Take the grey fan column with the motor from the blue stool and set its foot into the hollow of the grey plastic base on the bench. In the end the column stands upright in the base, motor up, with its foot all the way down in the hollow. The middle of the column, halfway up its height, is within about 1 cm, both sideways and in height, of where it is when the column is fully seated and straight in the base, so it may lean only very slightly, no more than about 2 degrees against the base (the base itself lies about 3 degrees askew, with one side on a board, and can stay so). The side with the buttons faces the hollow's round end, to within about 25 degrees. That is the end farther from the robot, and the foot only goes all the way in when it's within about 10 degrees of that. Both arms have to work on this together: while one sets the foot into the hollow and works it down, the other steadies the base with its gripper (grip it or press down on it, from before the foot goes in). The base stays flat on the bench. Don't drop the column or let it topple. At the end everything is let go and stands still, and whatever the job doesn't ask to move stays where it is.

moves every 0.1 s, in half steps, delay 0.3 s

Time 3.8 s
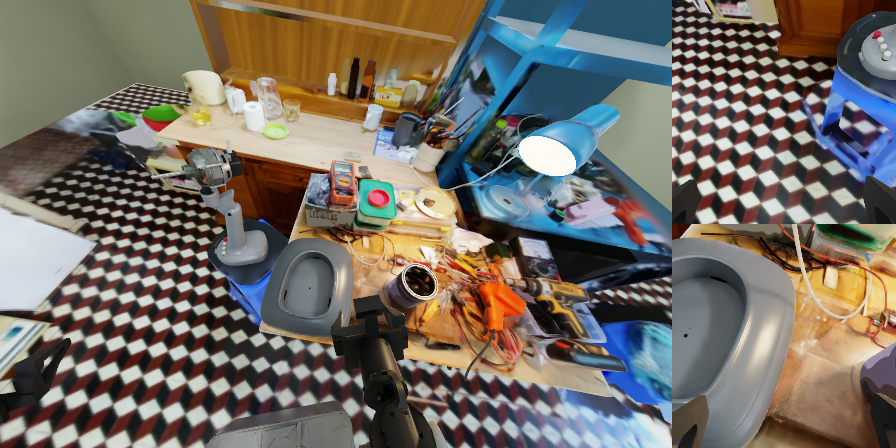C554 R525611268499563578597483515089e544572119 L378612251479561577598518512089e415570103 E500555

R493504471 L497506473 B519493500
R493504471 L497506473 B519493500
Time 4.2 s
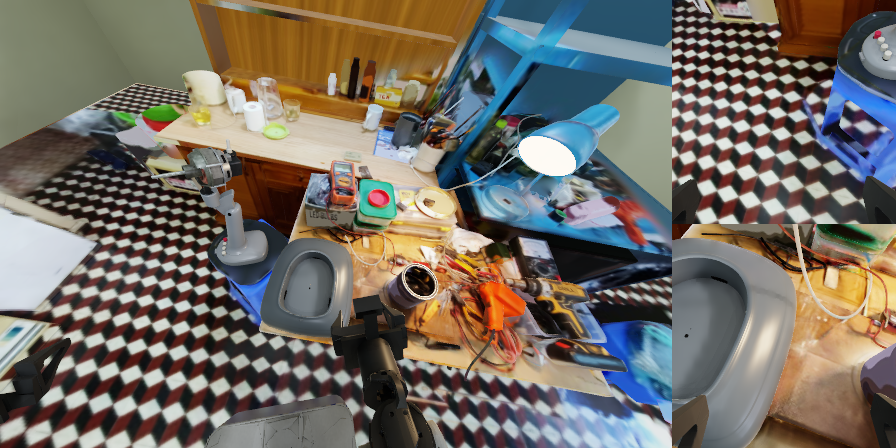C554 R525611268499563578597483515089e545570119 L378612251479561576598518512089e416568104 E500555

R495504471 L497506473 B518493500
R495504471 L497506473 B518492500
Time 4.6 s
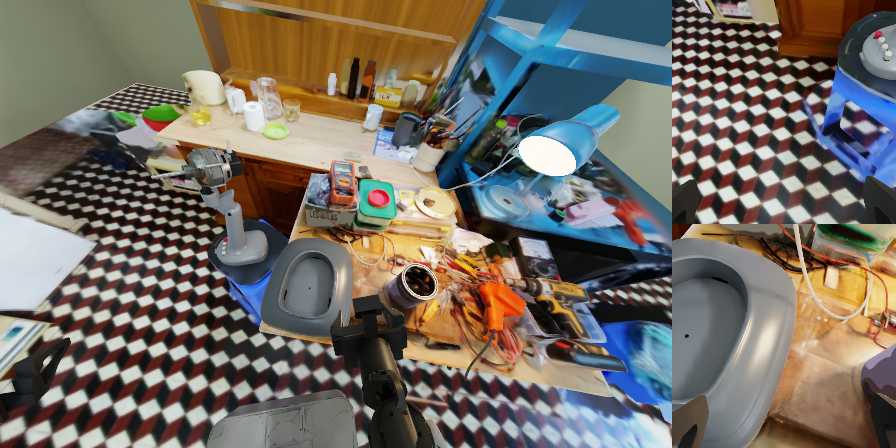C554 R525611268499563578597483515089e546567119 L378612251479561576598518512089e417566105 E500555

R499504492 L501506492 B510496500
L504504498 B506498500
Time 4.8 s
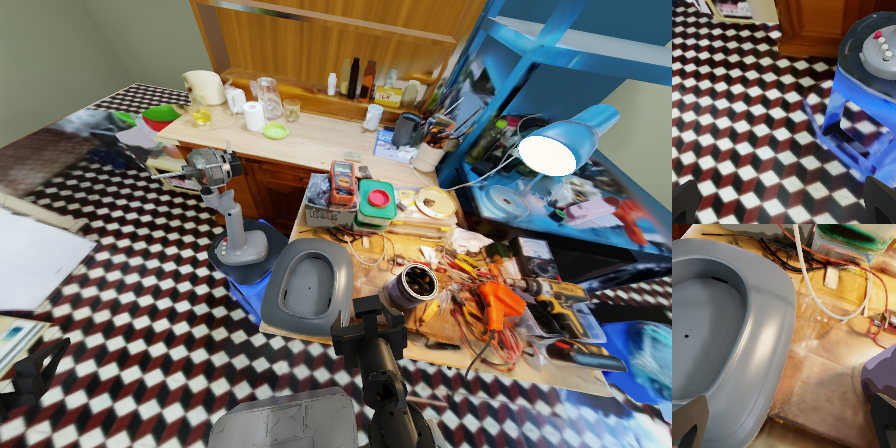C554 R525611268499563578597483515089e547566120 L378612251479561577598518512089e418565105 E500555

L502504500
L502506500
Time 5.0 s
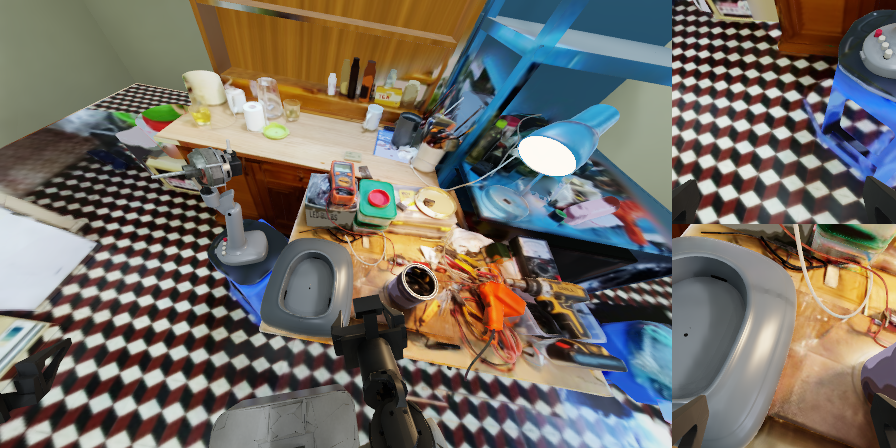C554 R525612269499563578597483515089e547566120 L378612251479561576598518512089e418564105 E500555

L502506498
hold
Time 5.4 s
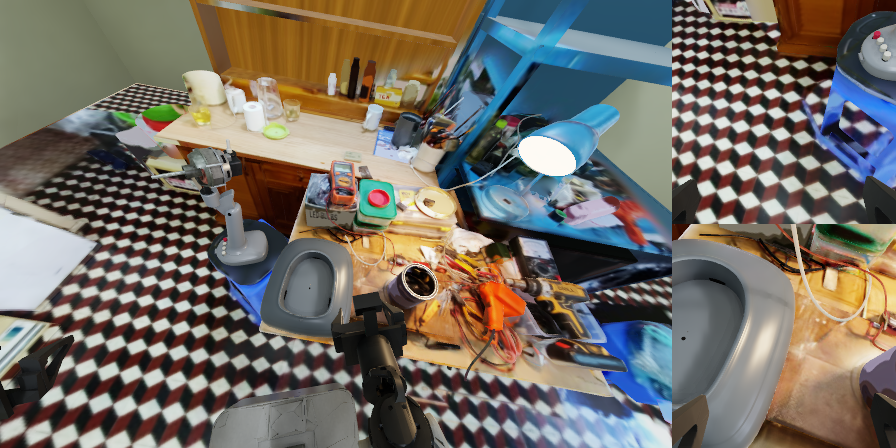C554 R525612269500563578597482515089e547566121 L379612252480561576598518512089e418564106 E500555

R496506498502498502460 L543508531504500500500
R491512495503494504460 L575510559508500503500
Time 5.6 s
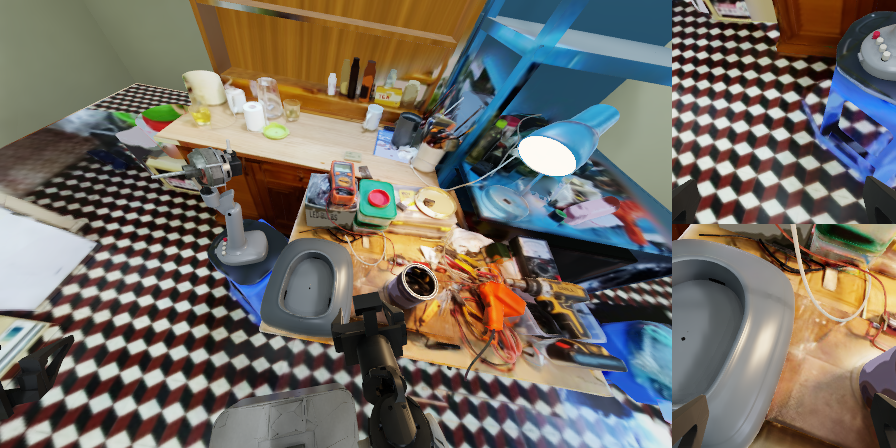C554 R525612269500563578597482515089e547566121 L379612252480561576598518512089e418564106 E500555

R489518489503492504460 L594516576512500503500
R488524484503488506462 L606518587514500502500
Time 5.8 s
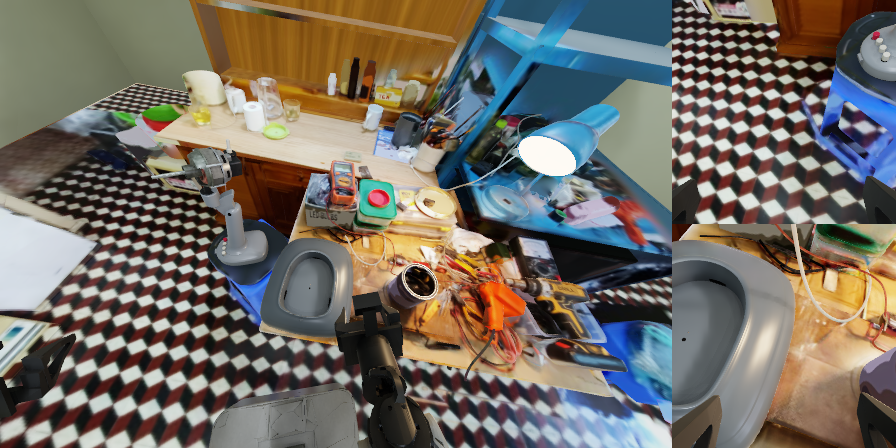C554 R525611270499561579597482515054e547566121 L382612255480561577598518511089e419566108 E500555

R486528484505486509479 L598514588514498502500
R484532484505484509500 L596514588516498502500
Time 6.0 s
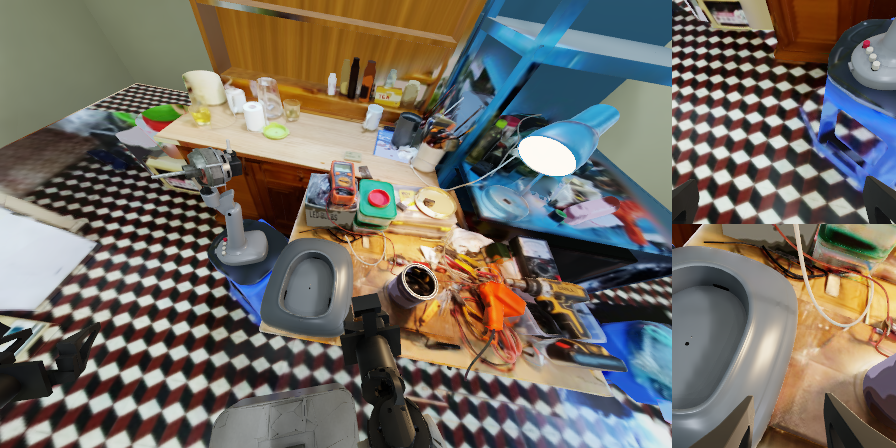C554 R524612269496560580597483517022e548565120 L391614262479558579597520511089e423568113 E500555

R482534482507484509500 L594516590516500504500
R482534482507484509500 L596520592514500504500
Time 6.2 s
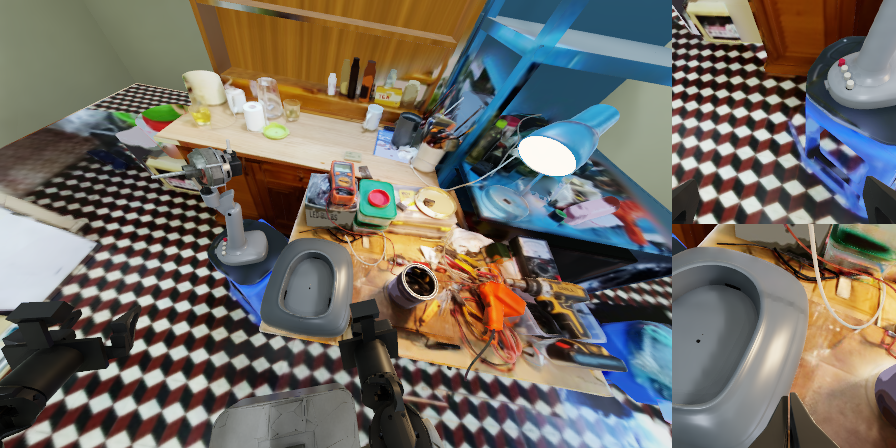C554 R522614268490557581597486521000e551564119 L402616270479554582597520512089e428572119 E500555

R482534482507484511500 L591520596516500504500
R484532484505484509500 L587518601516500502500e525522592
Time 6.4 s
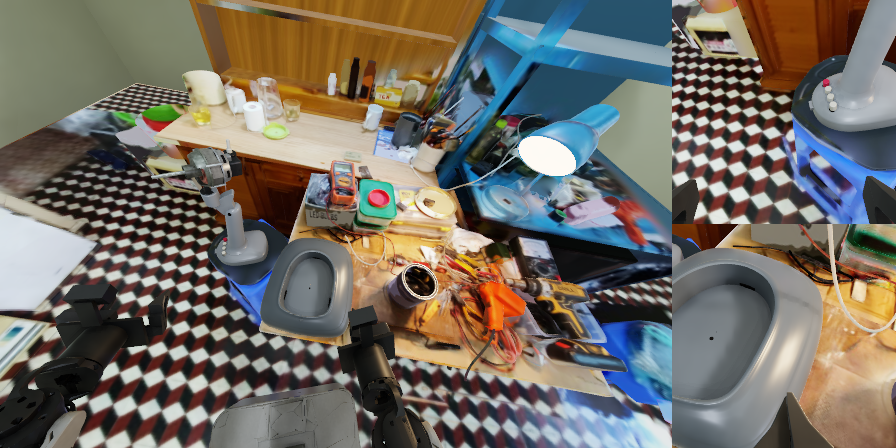C554 R520617267484554582596489526000e553564119 L411618279478549584597520513089e433574126 E500555

R486530486505486509500 L584520605514500502500e514520598
R488524486505488507500 L562518600510500503500
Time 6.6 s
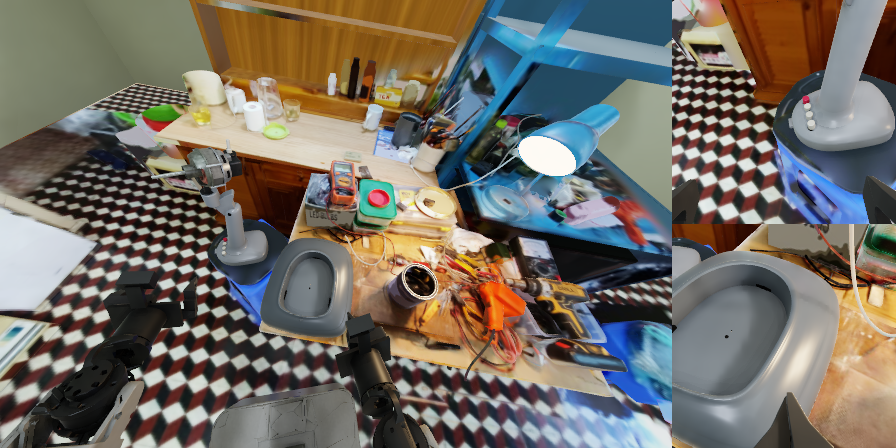C554 R517620266477551583595492531000e556563119 L420620288477544587597521514089e438577133 E500555

R489522489505490507500 L543516594508500503500
R493514493503492504500 L514512570506498503500
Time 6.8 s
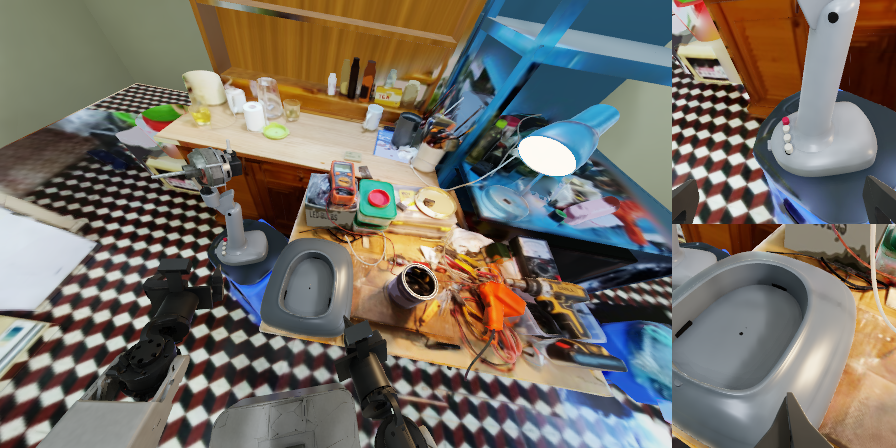C554 R516623264471548583593494536000e558563119 L431623297478540589597521514089e440578142 E500555

R497512496 L508510551e479506556
R498506498 L501506524e477504527
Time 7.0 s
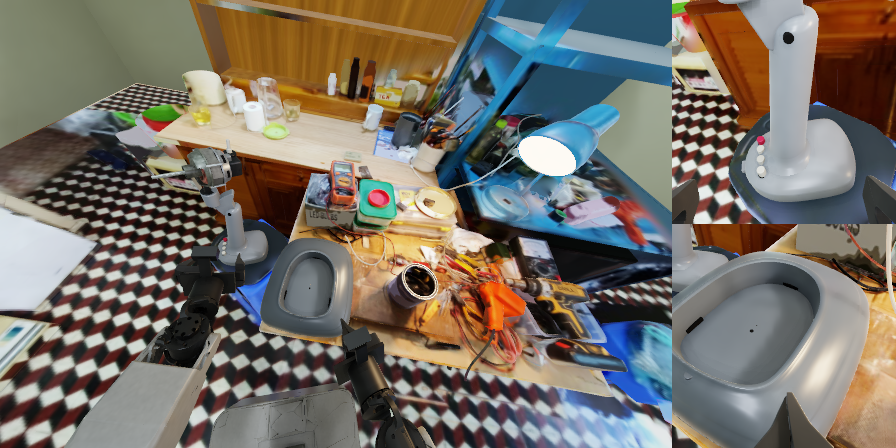C554 R514624263467546583592495539000e559563119 L434625306477537590596522515089e441580151 E500555

L501502510
L488502499
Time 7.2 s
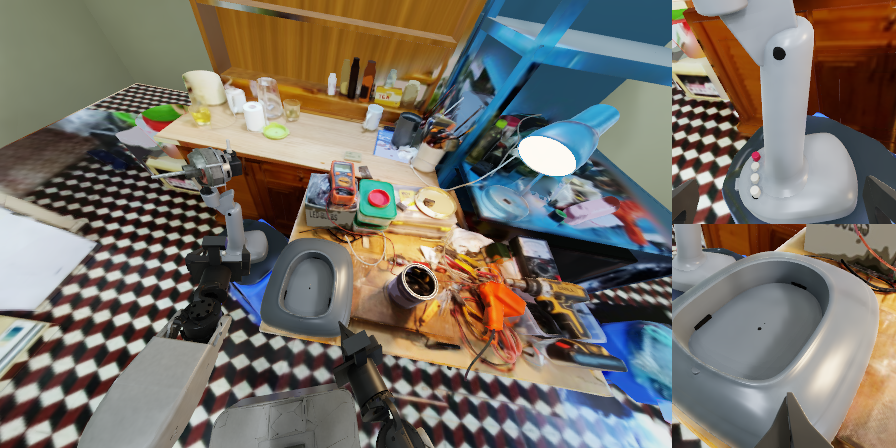C554 R514626263466546582592495540000e560563119 L435626312476536590596521517089e440580157 E500555

L496502498
hold
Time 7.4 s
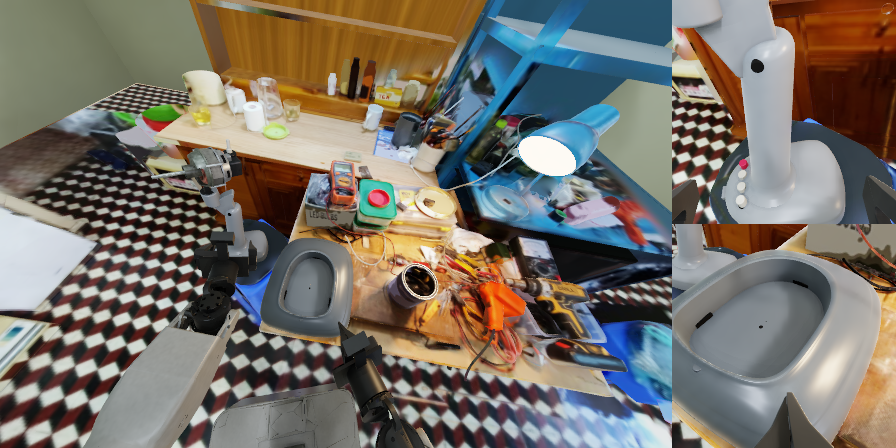C554 R514626262466545582591496540000e560563119 L437626314478536591597520515089e439580159 E500555

hold
R497514508504496502500 L491510523506500501500
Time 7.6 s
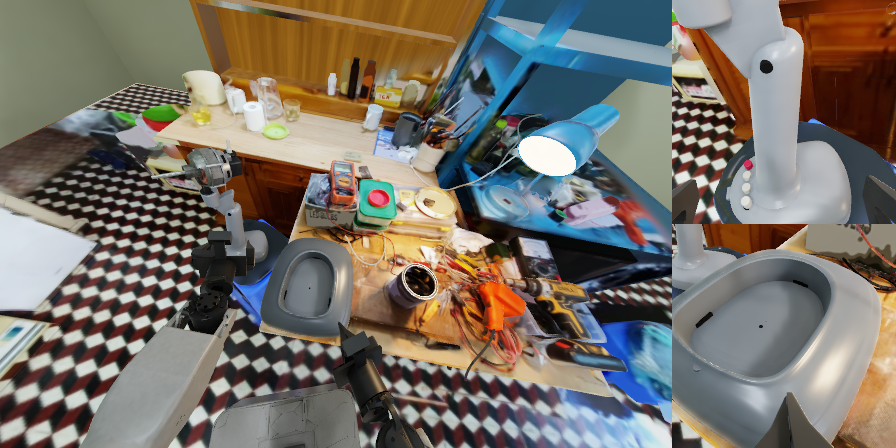C554 R514626262466546582591496540000e560563119 L437626313478536591597521516089e439580159 E500555

R492528513507496505500 L482518550510500503500
R494542515507496505500 L478520568512500503500
R492540515509496505500 L475508576514500504500
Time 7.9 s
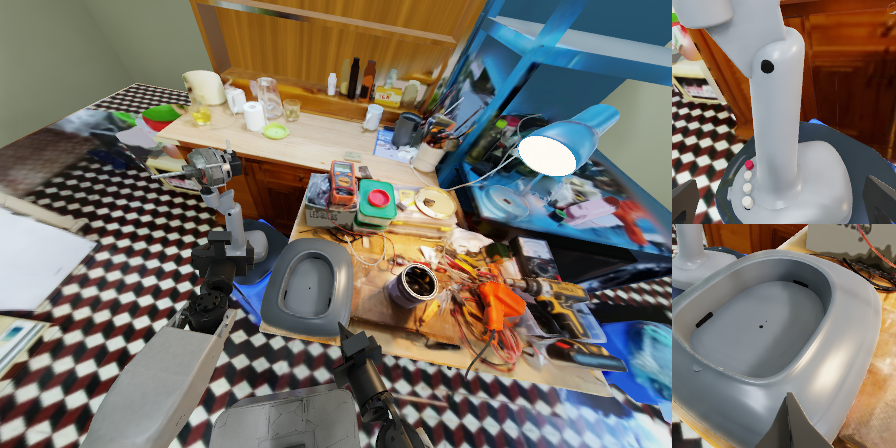C554 R513627263465544583591496541000e560563120 L437627314478535591597521516089e439580160 E500555

R493540511509496505500 L479508574514500504500e474494582
R493540507507496505500 L482510570512500503500e472492581
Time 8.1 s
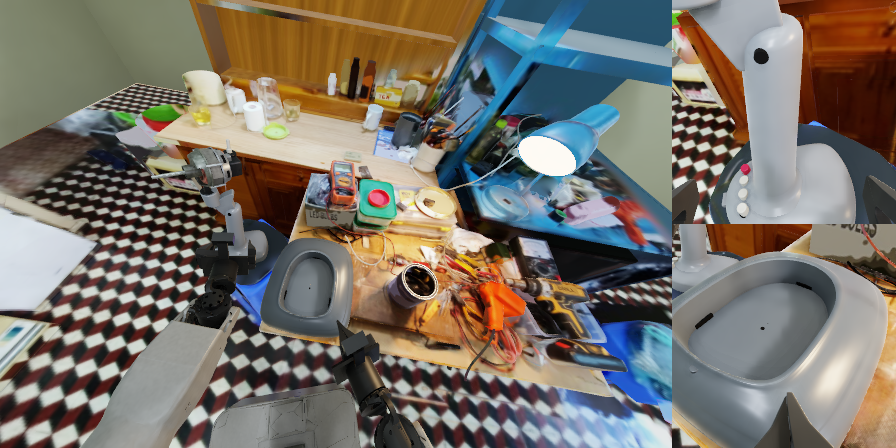C554 R513631264463541583590496542000e560565123 L434631320477532592596521516089e438580166 E500555

R496528503 L482506546508500503500
R498516504 L485500541506500501500
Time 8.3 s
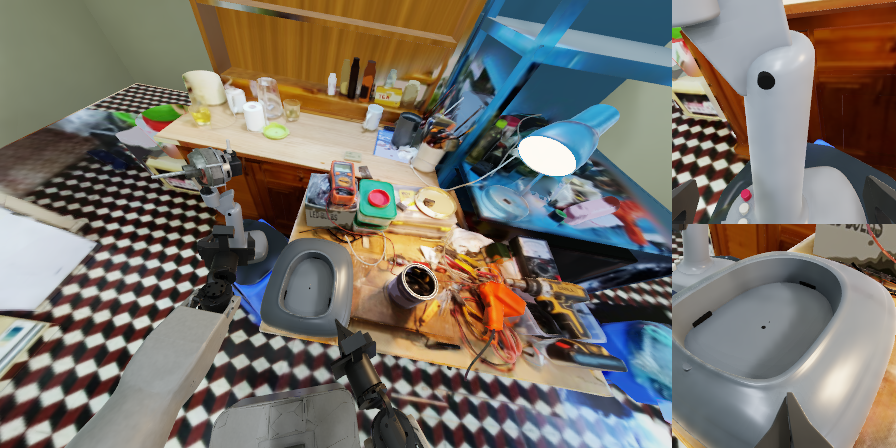C554 R512635266461537584590496544000e560566125 L432632327476526594596522518089e436580173 E500555

R498508502 L492504537506500501500
R498508502 L492510535504500500500
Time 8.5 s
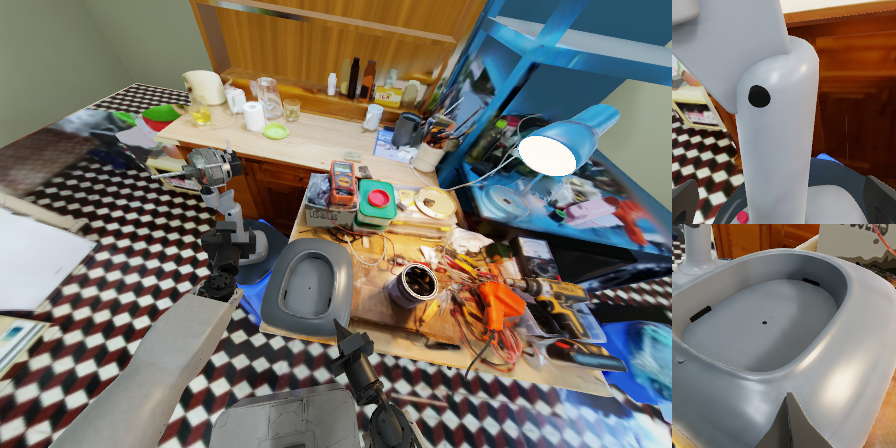C554 R512639266459536584589496545000e560567127 L431633332477523594596523518089e434579179 E500555

R496510498 L494500534
R498512496 L495498528e486492533
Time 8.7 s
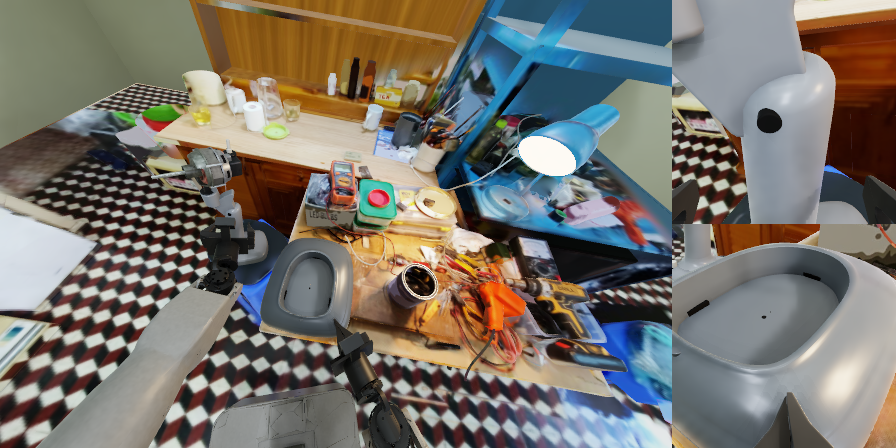C554 R512639266459535584589496545000e559567128 L429634335477521595596523518089e434578183 E500555

R499514494 L499496524e487492527
R499516492 L500498518
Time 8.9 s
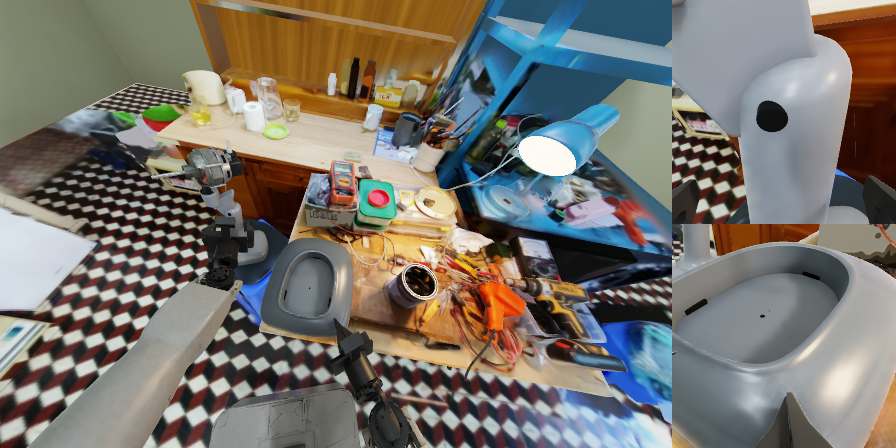C554 R513640266459535584589496545000e559568128 L428635338477520595595523519089e433577187 E500555

R501522490 L497498512
R501526488 L495500507
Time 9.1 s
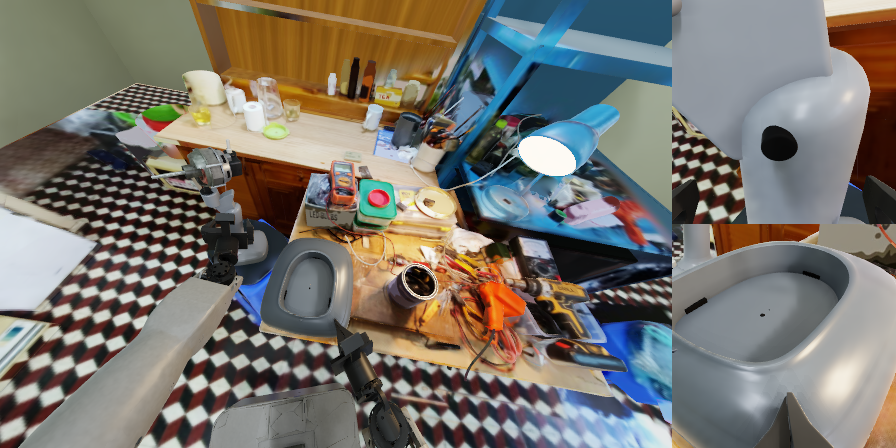C554 R513640266459534585589496545000e559568128 L429634340477520595596522519089e433577190 E500555

R502530486494500497500 L497498508
R502530486492502497500 L499500506
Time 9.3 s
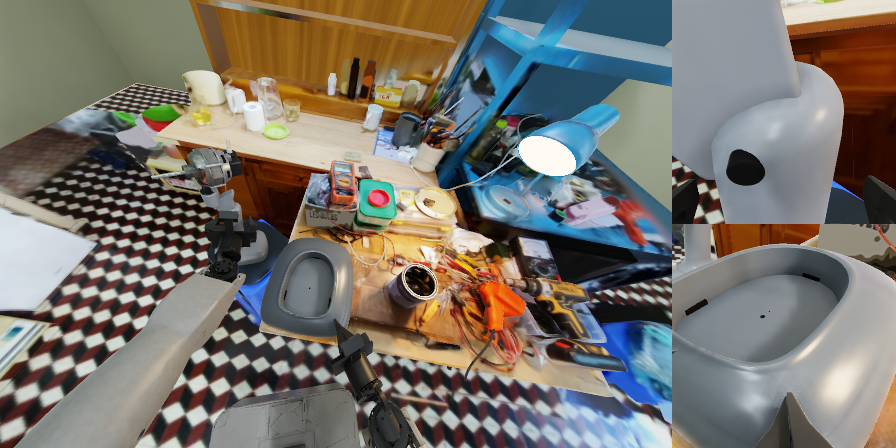C554 R513640266459532585589496545000e559568128 L429634341477520595596522519089e433576191 E500555

R504530486492502497500 L499496506502500500460
R502530486490500497500 L500496504502500500460e491498505
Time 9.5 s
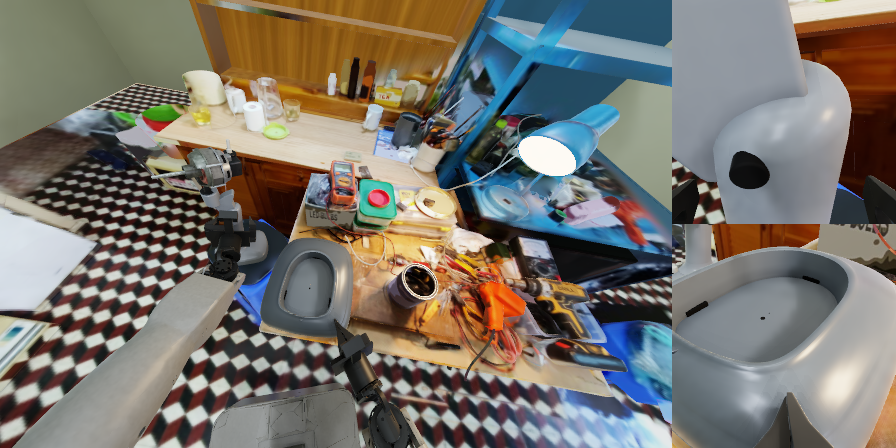C554 R513640266458531586589496545000e559568128 L428635341477520595596522519089e432576192 E500555

R502530486490500497500 L502498502500500500460
R504530486490500497500 L496498503500500500460
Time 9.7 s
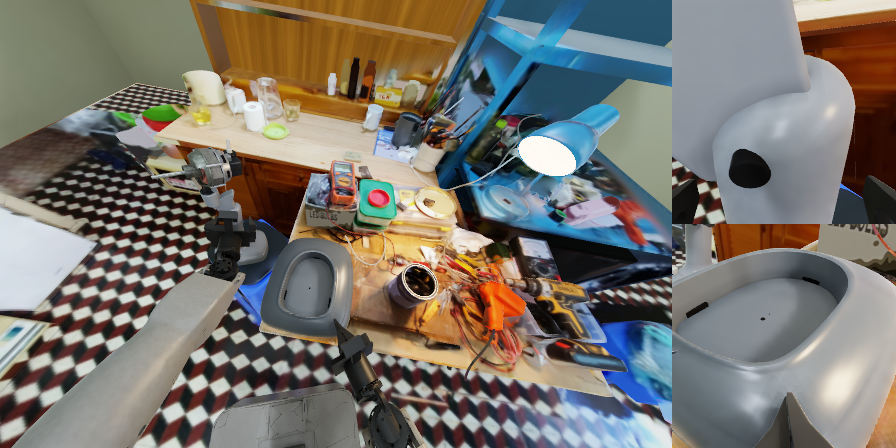C554 R513640266459531586589496545000e559568129 L428635342477520595596522519075e432576192 E500555

R504530486490500497500 L502498502502500500460
R504530486490502497500 L506498503500502500460
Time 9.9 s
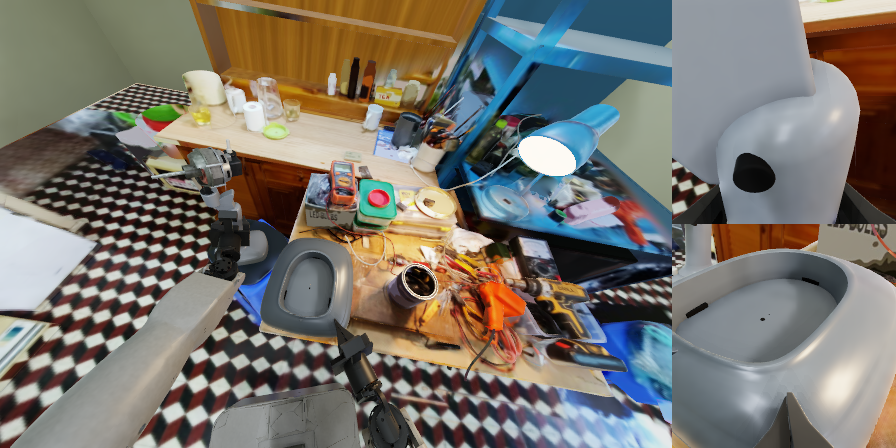C554 R513640266459530586589496545000e559568129 L428635342476519595596522520049e432576192 E500555

R502530486490502497500 L502498502500500500460
R504530486490500497500
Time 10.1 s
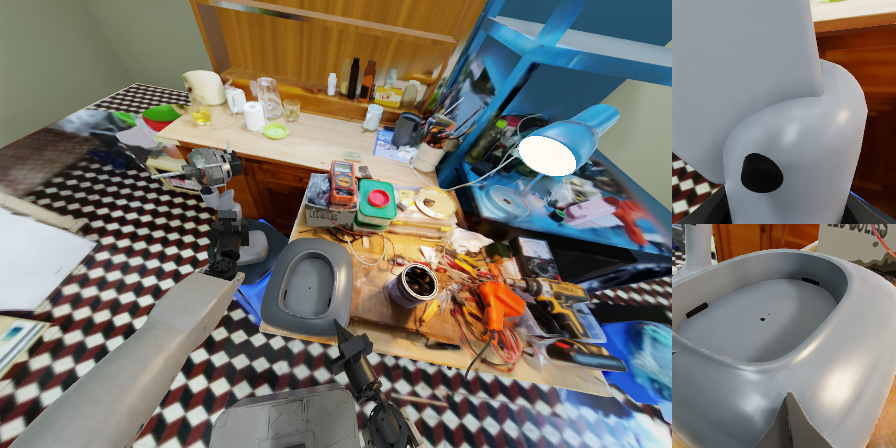C554 R513640266458530586589496545000e559568129 L428635342476519595596522520049e432576192 E500555

R502530486490500497500
R504530486490500497500
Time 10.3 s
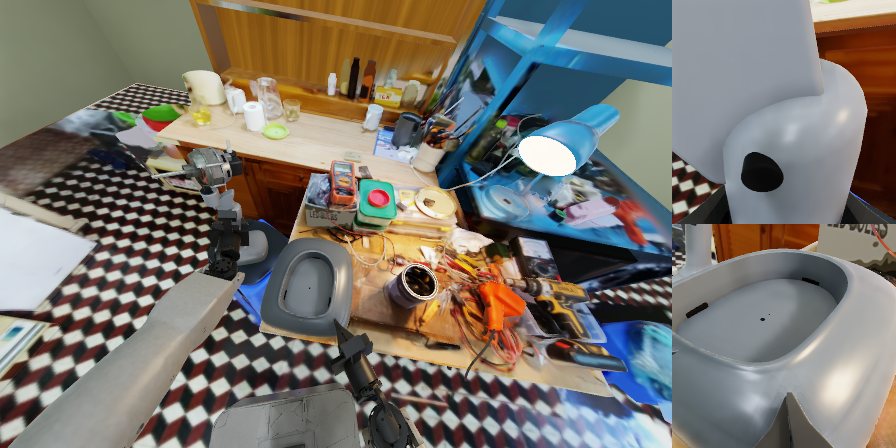C554 R512640266458530586589496545000e559568129 L428635342476520595596522520049e432576192 E500555

R504530484490500497500
R504530486490502497500
R502530486490502497500
R504530486490500497500
R502530484490500497500
R504530484490500497500 L500484500
R504530486490500497500 L500470500
R504530486490502497500 L500448500
R502530486490502497500 L500428502
R504530486490500497500 L501380508510500501490
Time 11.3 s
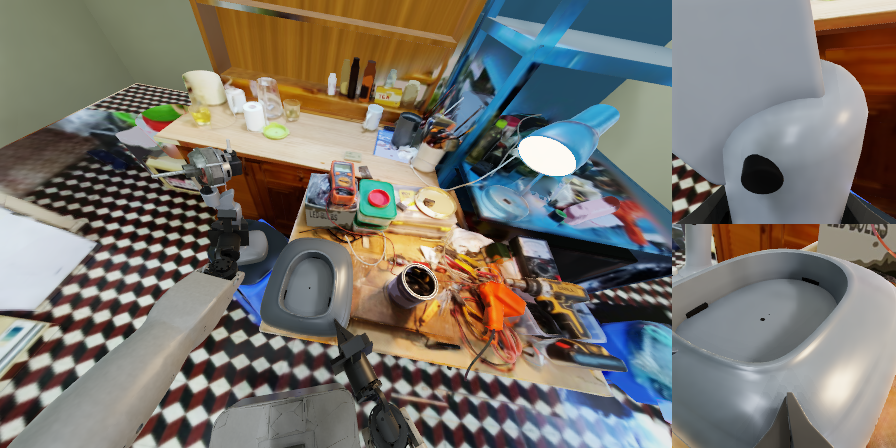C554 R512640266458530586589496545000e559568129 L428635341476522594596522519049e431577191 E500555

R502530484490500497500 L506336517514500502490
R504530484490500497500 L512304522520514500490
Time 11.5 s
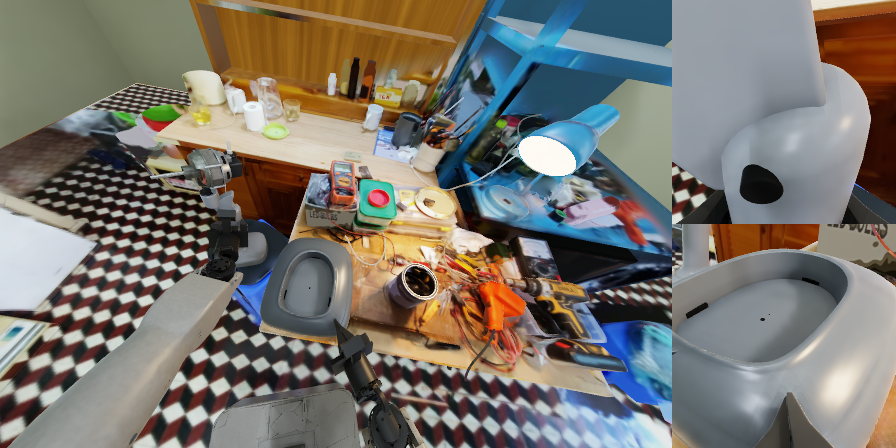C554 R512640266458530586589496545000e559568129 L428634338476527593596523518049e430577187 E500555

R504530486490500497500 L516292522526524499490
R504530486490502497500 L527310513527536497490
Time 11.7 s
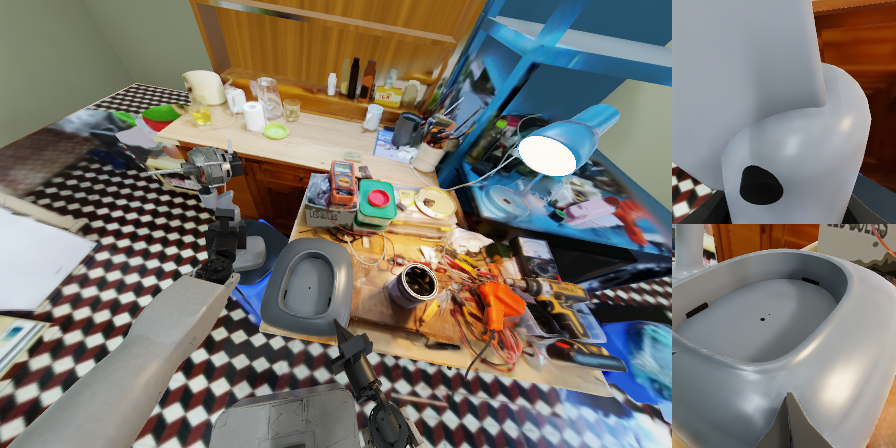C554 R512640266458530586589496545000e559568129 L428629336477532592596524516049e428578183 E500555

R502530486490502497500 L524338499522538499490
R504530484490500497500 L530370485518542498490
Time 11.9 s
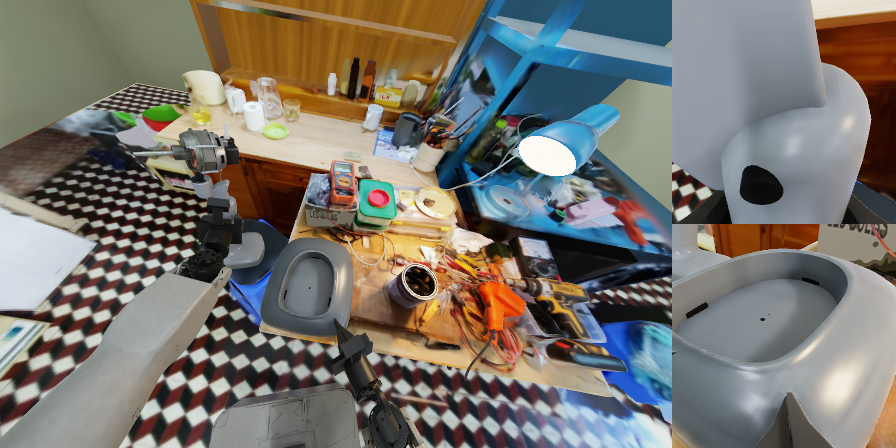C554 R512640266458530586589496545000e559568129 L432614337487530595597522507049e424579179 E500555

R502530484490500497500 L529384479518540500490
R504530486490502497500 L535388478518540498490
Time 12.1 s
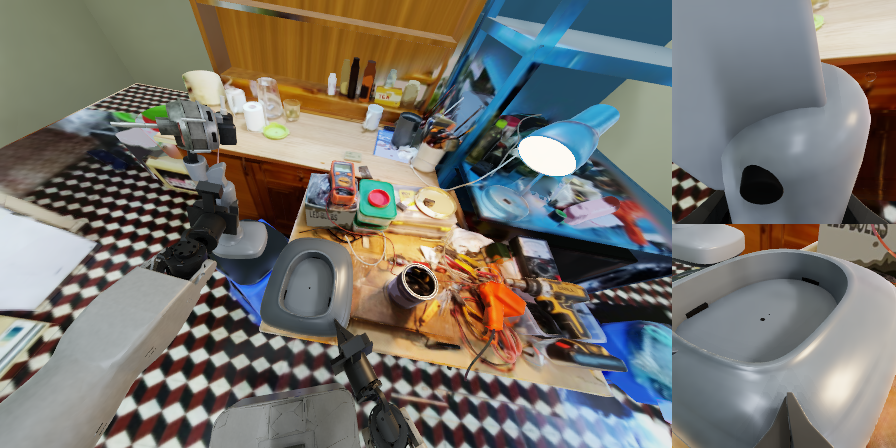C554 R512640266458530586589496545000e559568129 L436603336501527596598520493049e417579176 E500555

R504530486490500497500 L539388478521542496490
R502530486490500497500 L549390480523542495490
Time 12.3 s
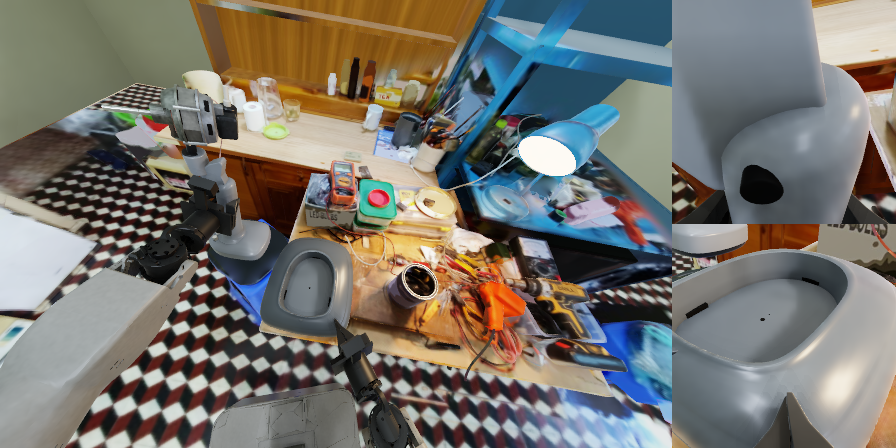C554 R512640266458530586589496545000e559568129 L440600331516528595596520478049e410578173 E500555

R504530486490500497500 L553396480523544493490
R504530484490500497500 L551404480521542492490
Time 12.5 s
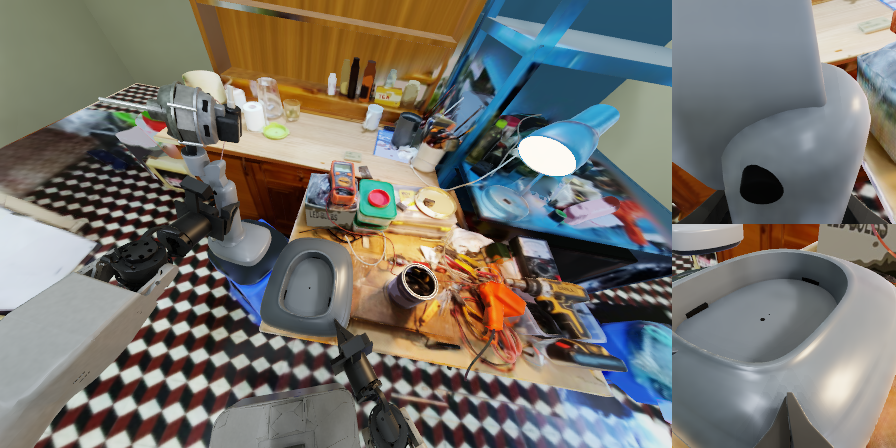C554 R512640266458530586589496545000e559568129 L443596327530529591591519464049e403576171 E500555

R504530484490502497500 L547404481519542492490
R504530484490502497500 L544406483521542492490
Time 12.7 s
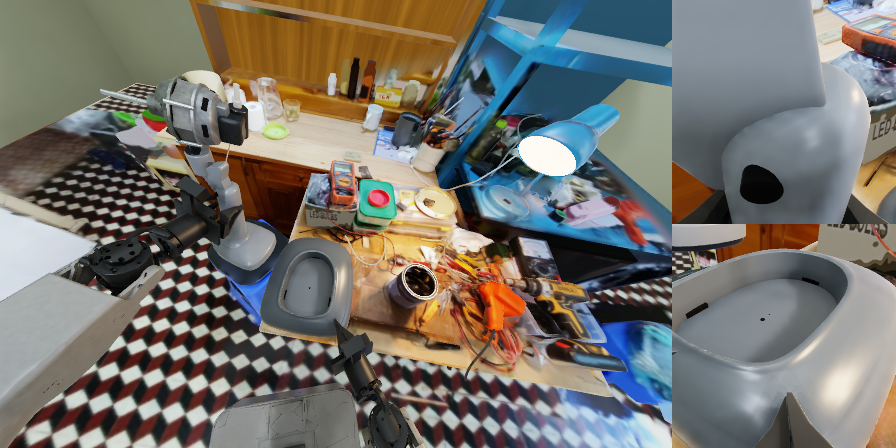C554 R512640266458530586589496545000e559568129 L449594322545527585584518450049e397575171 E500555

R504528486490500497500 L548406484521542490490
R502528486490500497500 L551410482522542488490
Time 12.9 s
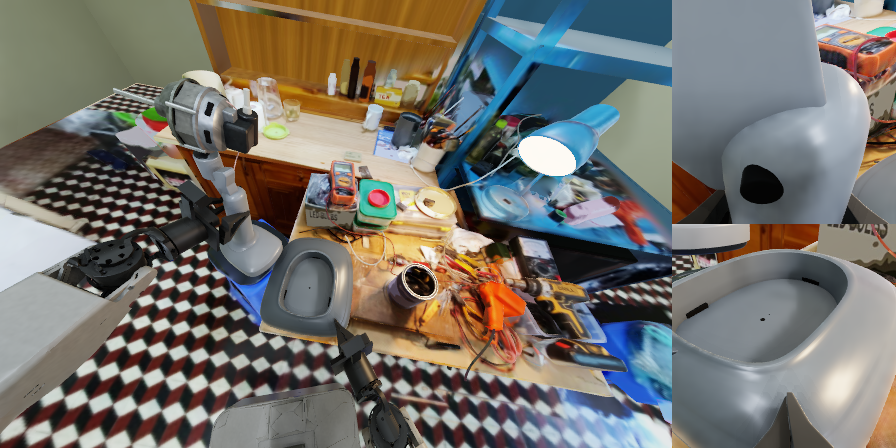C554 R512640266458530586589496545000e559568129 L454593318558527577576517437049e392573171 E500555

R504528486491500495500 L553418480518542488490
R504528486490500497500 L553426478516542488490
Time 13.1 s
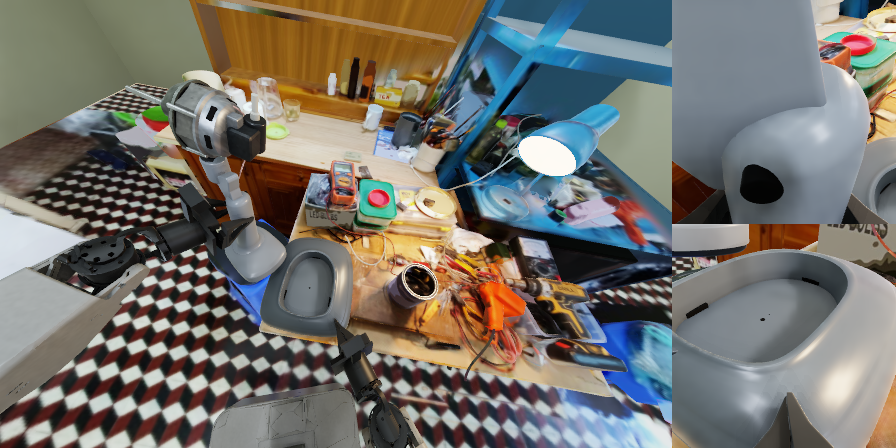C554 R512640266458530586589496545000e559568129 L459590314569526567565518426049e389571173 E500555

R504528486490502497500 L553428480516542486490
R501528488490502497500 L555428480516540486490
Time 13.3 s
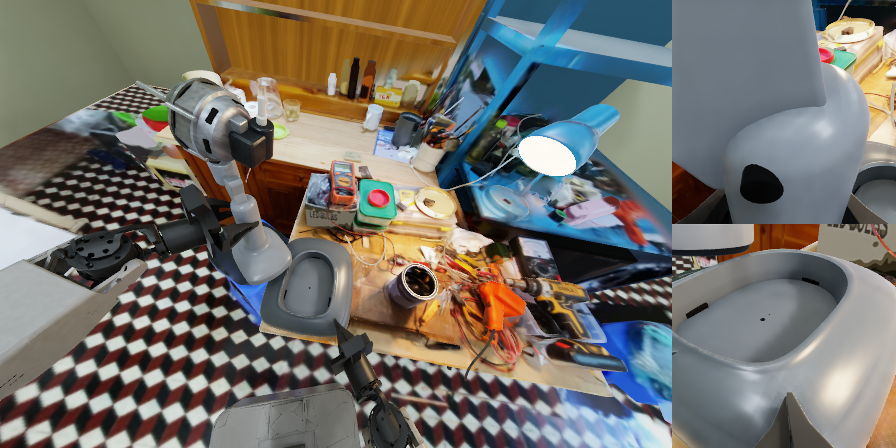C554 R512640266458530586589496545000e559568129 L465589309580525555552518417049e386570176 E500555

R503528488490500497500 L559428481516540486490
R502528486490500497500 L565432476514542484490
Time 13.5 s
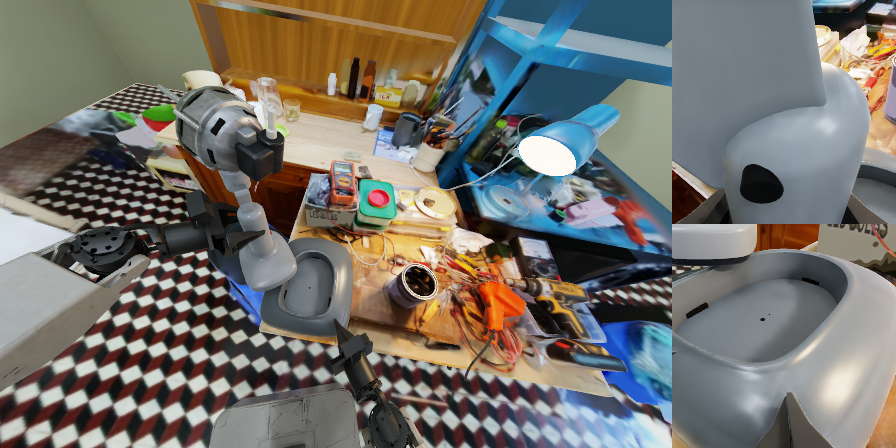C554 R512640266458530586589496545000e559568129 L470589304588524542539517409049e385569179 E500555

R504530486490500497500 L570434472512542483490
R504530486490500497500 L572438474510536483490
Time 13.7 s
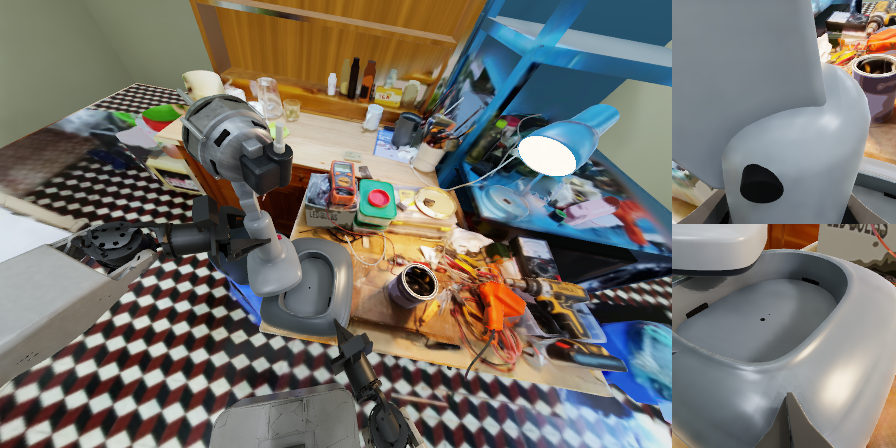C554 R512640266458530586589496545000e559568129 L475589299593523528525518405049e385568183 E500555

R504528486491502495500 L570442472508534483490
R502528484490502497500 L561446479508526483490
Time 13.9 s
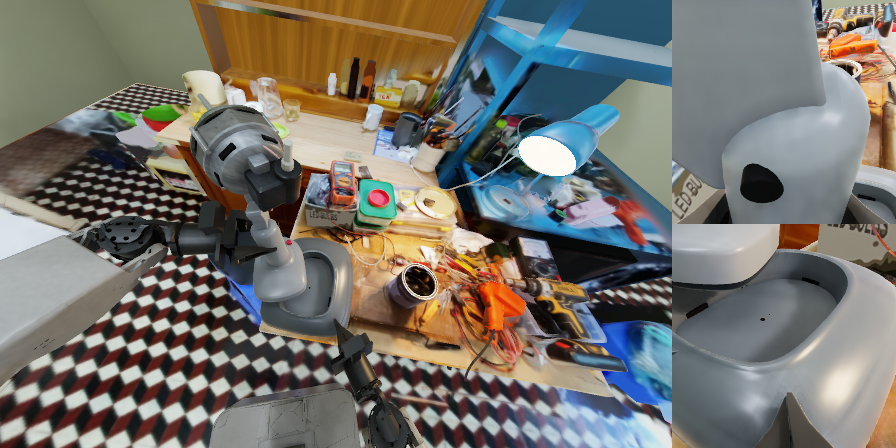C554 R512640266458530586589496545000e559568129 L480589295597522514510518402049e386567187 E500555

R502528486490500497500 L554448486506520485490
R502528486490500497500 L543452495506512485490
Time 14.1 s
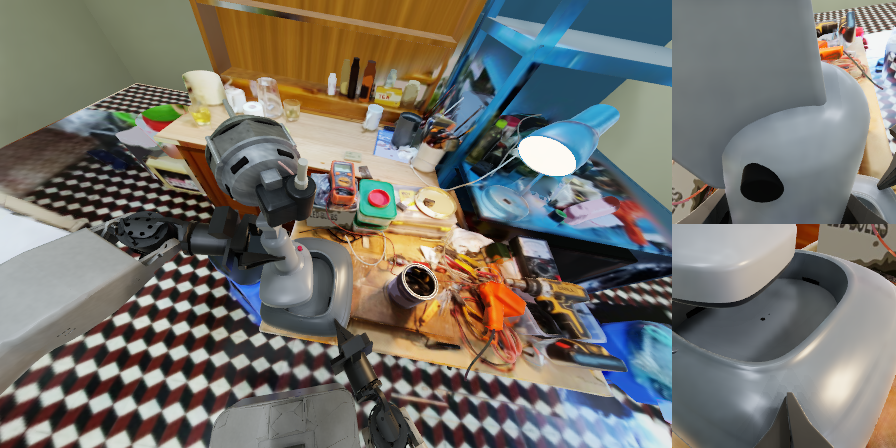C554 R512640266458531586589496545000e559568129 L486589290598521501497518402049e388567191 E500555

R504528486492500497500 L536452498506508485490
R504526486492500497500 L526450505504504484490
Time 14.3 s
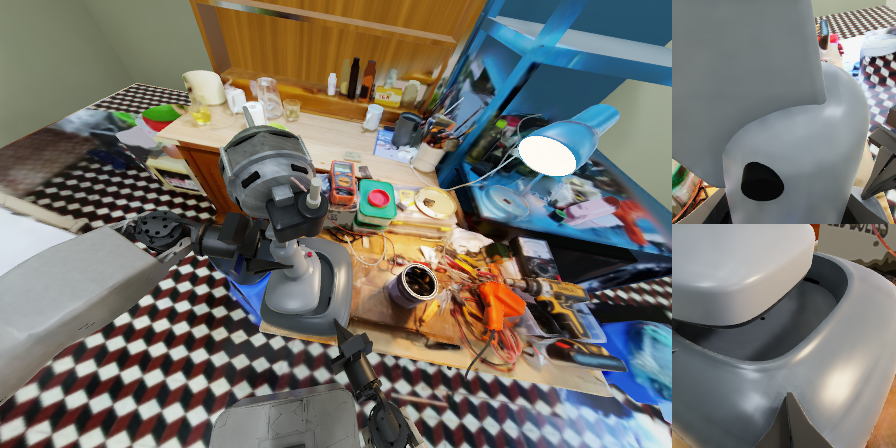C554 R512640266458531586589496545000e559568129 L490589287598521494490519402049e390567193 E500555

R504526486490502497500 L517450508504502486490
R502528486490502497500 L515448512504498486490
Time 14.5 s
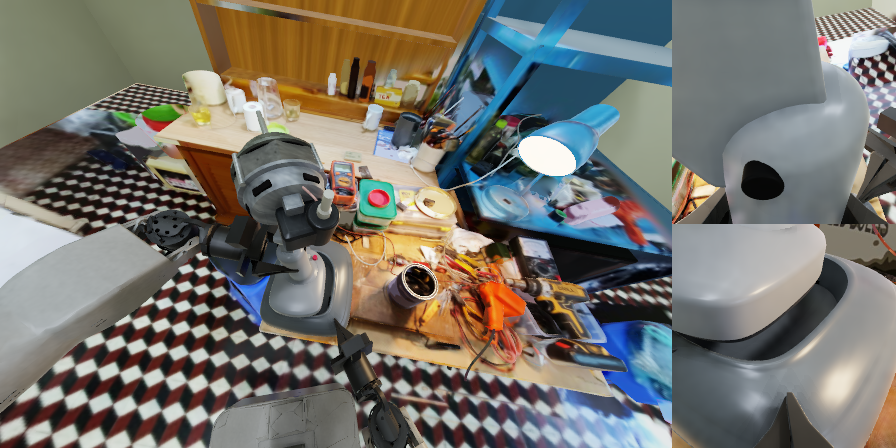C554 R512640267458531586589496545000e559568129 L493589285597520490486519403049e391568194 E500555

R504526486490500497500 L515448512504498486490e514504504
R502528486490500497500 L515450512504498486490
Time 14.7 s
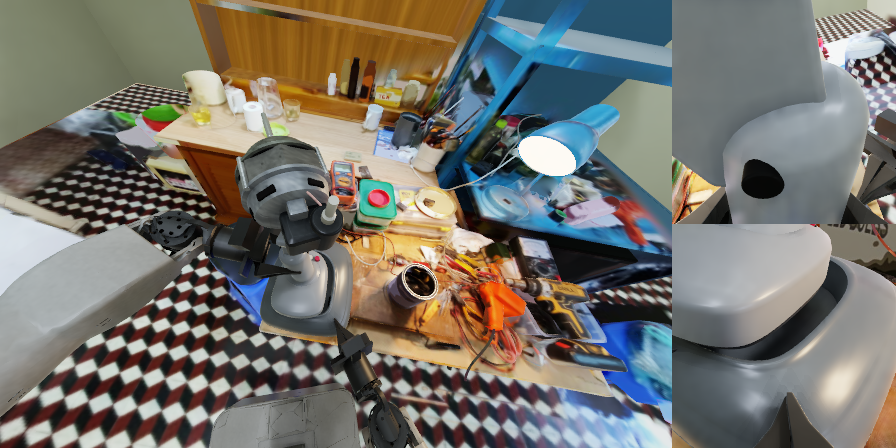C554 R512640267458530586589496545000e559568129 L493589285597520489485519403049e391568194 E500555

R504528486490500497500 L515450512504498486490
R504528486490502497500 L513454510504498486490
